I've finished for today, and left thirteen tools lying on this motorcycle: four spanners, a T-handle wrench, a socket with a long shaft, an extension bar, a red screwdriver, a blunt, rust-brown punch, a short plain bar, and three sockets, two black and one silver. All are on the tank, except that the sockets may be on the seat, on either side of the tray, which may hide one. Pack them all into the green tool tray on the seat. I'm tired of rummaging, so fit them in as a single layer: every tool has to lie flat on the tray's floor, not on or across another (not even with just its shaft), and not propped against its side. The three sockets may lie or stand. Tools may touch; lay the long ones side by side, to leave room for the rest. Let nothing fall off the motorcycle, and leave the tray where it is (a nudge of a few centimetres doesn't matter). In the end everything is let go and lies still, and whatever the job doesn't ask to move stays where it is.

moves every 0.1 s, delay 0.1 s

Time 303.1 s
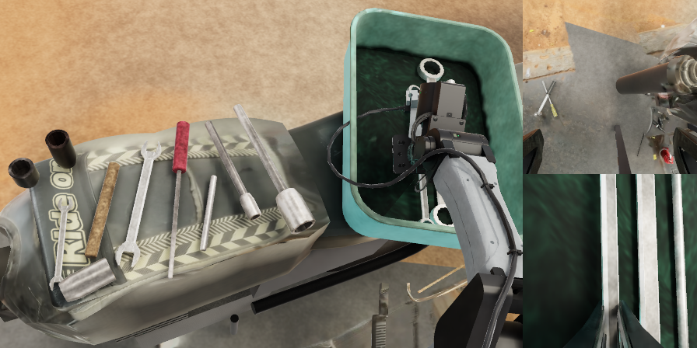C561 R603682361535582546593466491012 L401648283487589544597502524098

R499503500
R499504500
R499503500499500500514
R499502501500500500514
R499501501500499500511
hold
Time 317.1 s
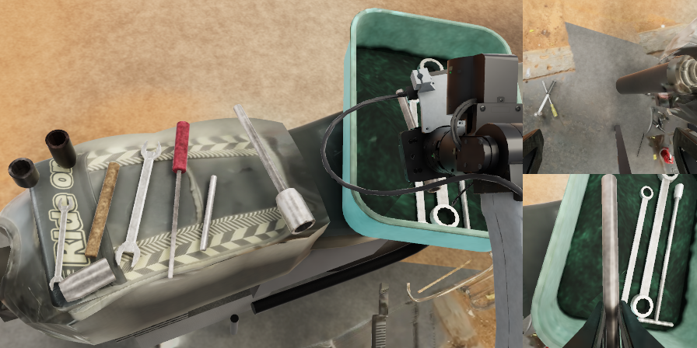C561 R583641340514584553596476513012 L401648283487589544597502524098

R543503503500505490490
R543504504499505490490
R543507506498505491490
R542510506496504491490
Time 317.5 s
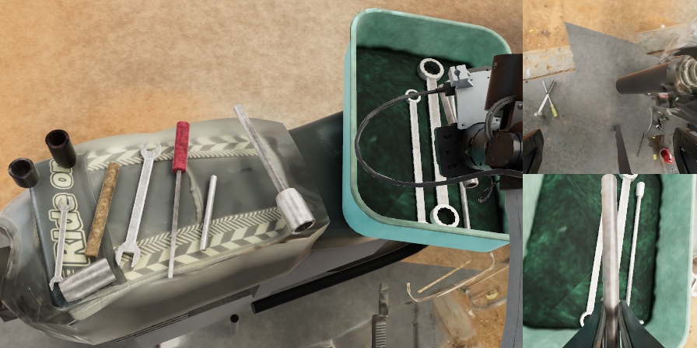C561 R598640341525580554595468505012 L401648283487589544597502524098

R542509507497504492490
R543507507497504492490
R542506507498504492490
R540511508498504492490
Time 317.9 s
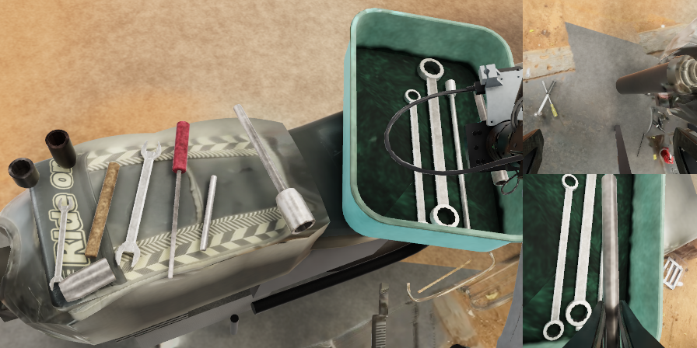C561 R612642344534580550592462499012 L401648283487589544597502524098

R539515507499503492490
R536521504497503493490
R528537501495503495490
R522545501495503495490
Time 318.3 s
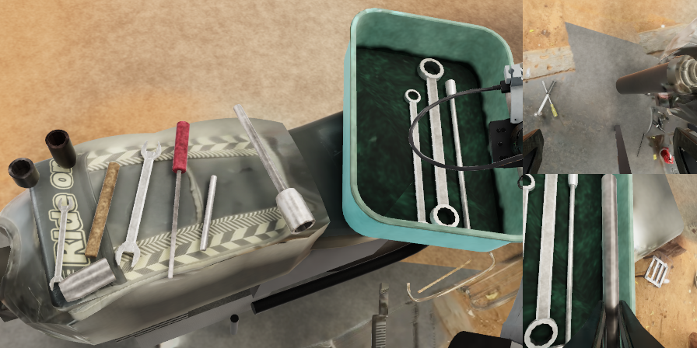C561 R625645348543575550589455492012 L401648283487589544597502524098

R517548499494503496490
R512545495495502497490
R508543495497501497490
R504543494
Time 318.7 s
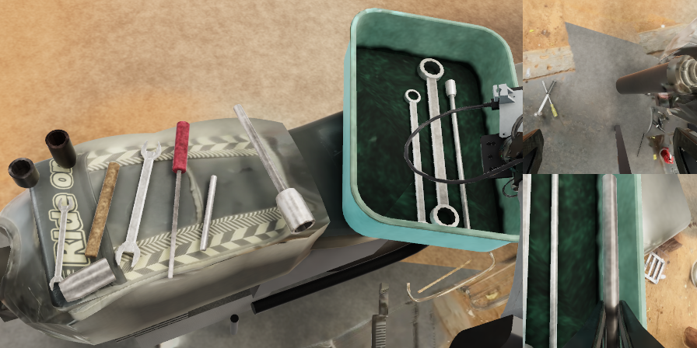C561 R631660350546576546587452491012 L401648283487589544597502524098

R501537492
R500528492
R499521492
R499515492
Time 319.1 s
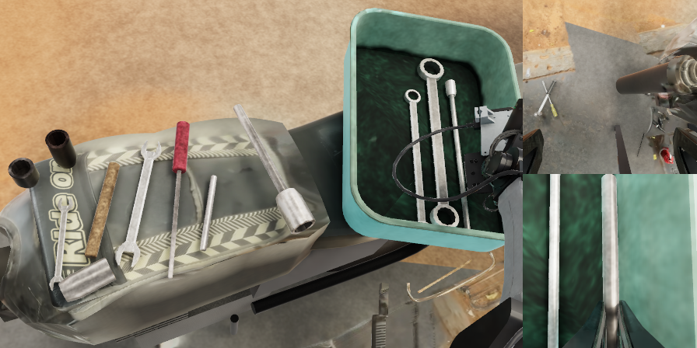C561 R632674350546577544587452492012 L401648283487589544597502524098

R499508493
R499506493
R499505494
R498506493
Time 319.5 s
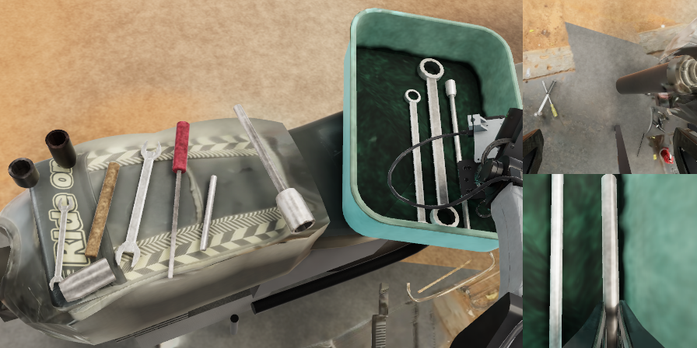C561 R632678350546577544587452493012 L401648283487589544597502524098

R498506493
R498505494
R499505494
R499503494
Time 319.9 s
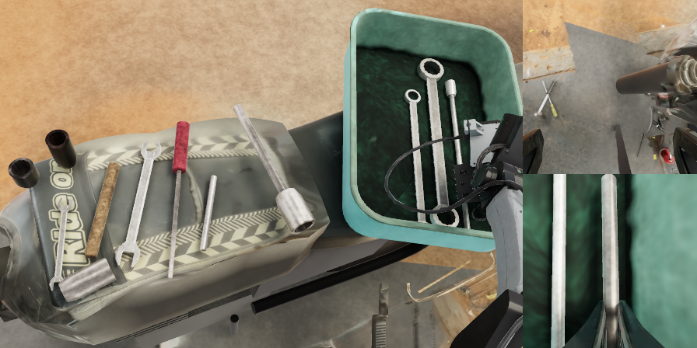C561 R632682350546577544587452493012 L401648283487589544597502524098

R498501494
R499499494
R499498494
R499498494
R499498494
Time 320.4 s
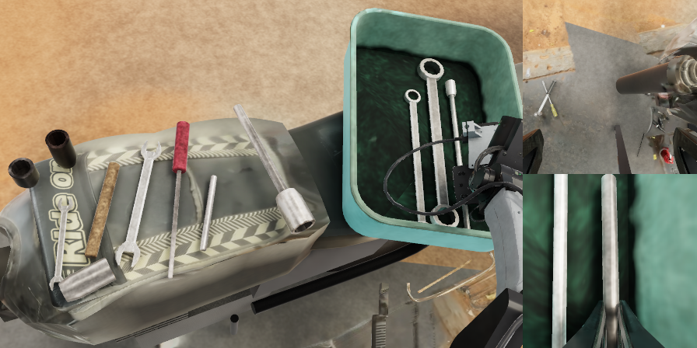C561 R632683349546577544587452493012 L401648283487589544597502524098

R499497496
R500497497
R500498499
hold
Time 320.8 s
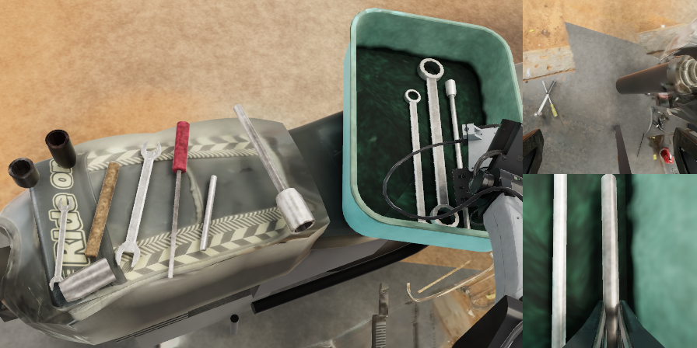C561 R632682348547576545587451492012 L401648283487589544597502524098

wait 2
R499502500
R499503500
R499503500500500501514
R500501500501500500511
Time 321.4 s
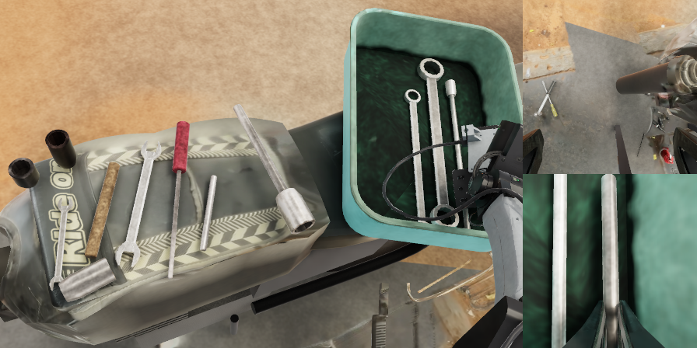C561 R632682348548576545586450492013 L401648283487589544597502524098

R500501501501500500509
R499503499
R499506498
R499506499
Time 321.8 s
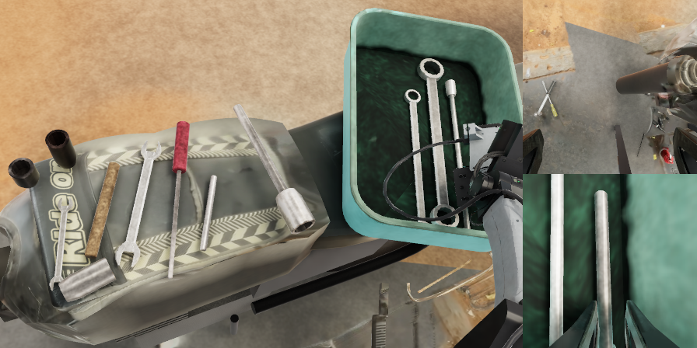C561 R632681348548574546586450491023 L401648283487589544597502524098

R495495498
R491483498
R486462499
R485438504505500499500
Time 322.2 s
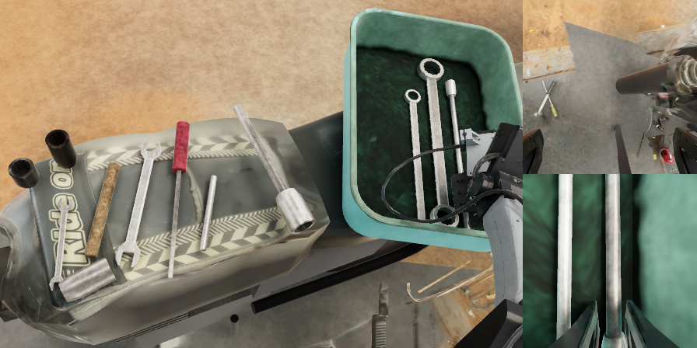C561 R630683345546579541587451494023 L401648283487589544597502524098

R481423508509499499500
R479422508510499501500
R474429505509499503506
R469435504509498504506
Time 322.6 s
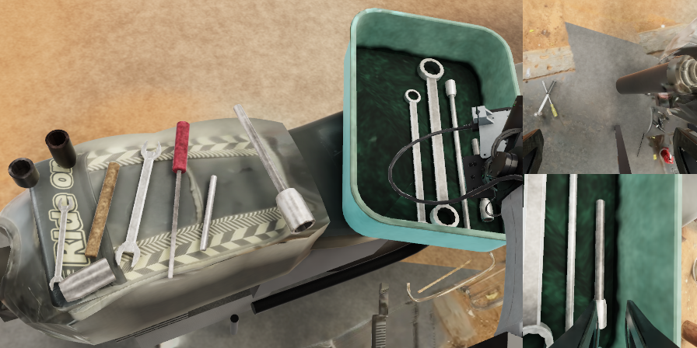C561 R625663343545579542588452495025 L401648283487589544597502524098

R458444502509497506508
R451450500510497507506
R449462498509497508508
R452470497510499508505
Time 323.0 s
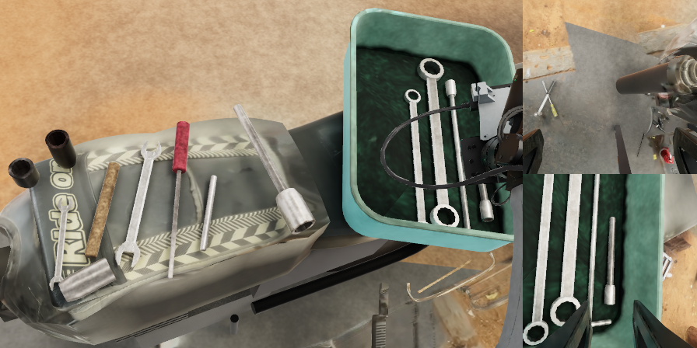C561 R612648341539579546590457498035 L401648283487589544597502524098

R457477497509500508500
R457482496508500508500
R457484494507500508500
R458485493507500507500
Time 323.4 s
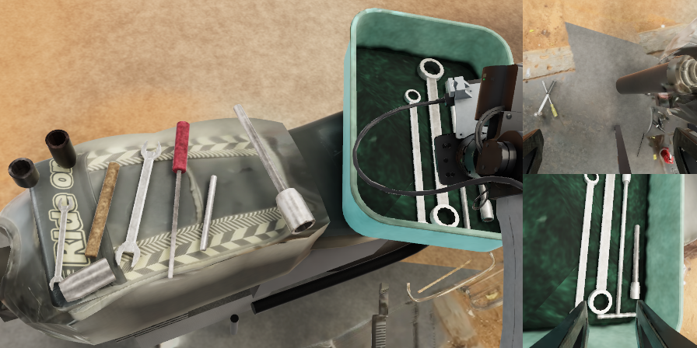C561 R598643339532580551593463500039 L401648283487589544597502524098

R458486493507501507500
R458487492507501508500
R460489492507501508500
R460490492507501508500
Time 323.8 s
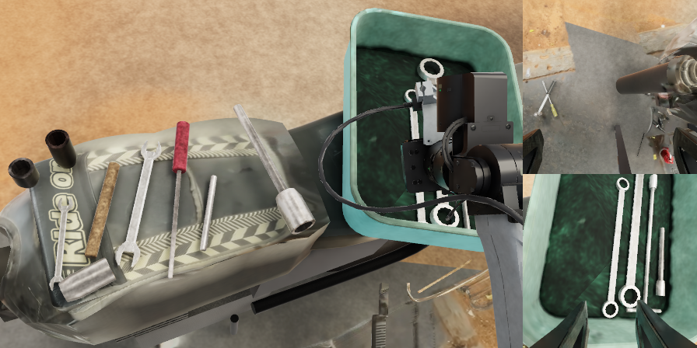C561 R583642336524580555595469503039 L401648283487589544597502524098

R458492490506501508500
R460495490504502508500
R460497491504502508500
R460497491504503508500
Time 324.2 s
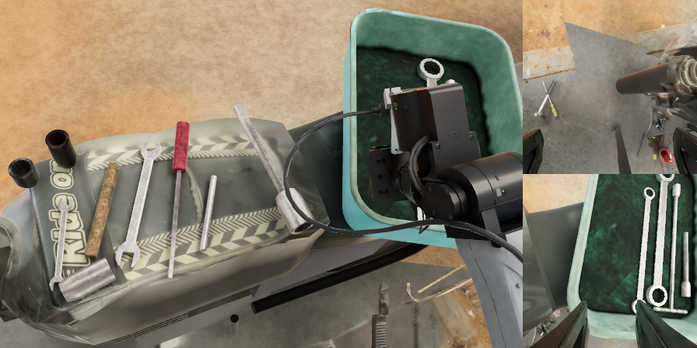C561 R570640332517579559597475506039 L401648283487589544597502524098

R461497491504502508500
R461497490503503508500
R460497491503503507500
R460496493503503507500
